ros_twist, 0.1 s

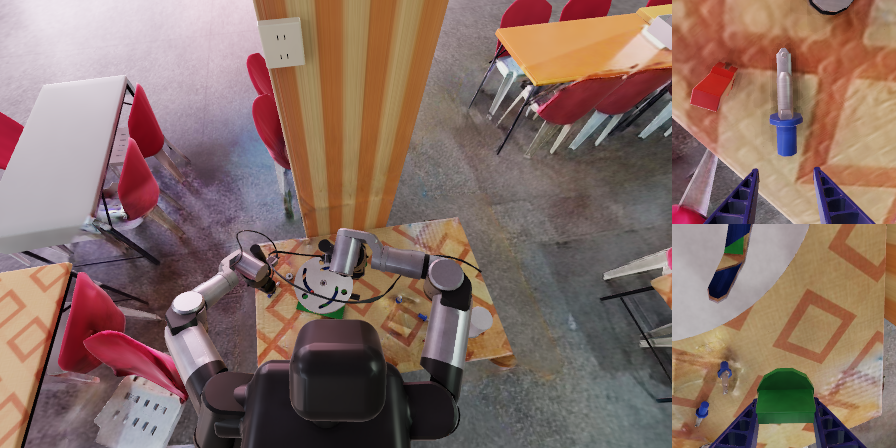R 438 -106 287, 24 -15 -96, 96 -7 25, 34. L 401 281 68, 1 -5 -100, -46 -89 4, 37. Camera 37 -32 1314, 48 2 -88, 0 -100 -2

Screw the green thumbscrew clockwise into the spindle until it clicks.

right_twist: {linear: {x: -0.013, y: 0.059, z: 0.022}, angular: {x: 0.11, y: 0.16, z: 0.18}}
right_gripper: {position: 0.000}
left_twist: {linear: {x: 0.000, y: 0.000, z: 0.000}, angular: {x: 0.00, y: 0.00, z: 0.00}}
left_gripper: {position: 0.038}
